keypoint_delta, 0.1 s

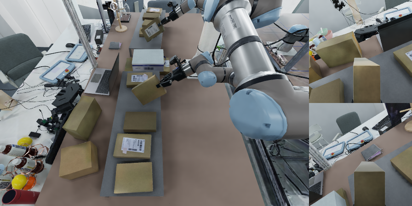R 45 633 1307, -82 58 4, 34 42 84, 36. L 24 643 595, -82 57 -6, 18 35 92, 32. Camera 918, 0 81 58, 100 0 0

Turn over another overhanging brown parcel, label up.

R500521500508509538492491462 L500498498488480472512520528
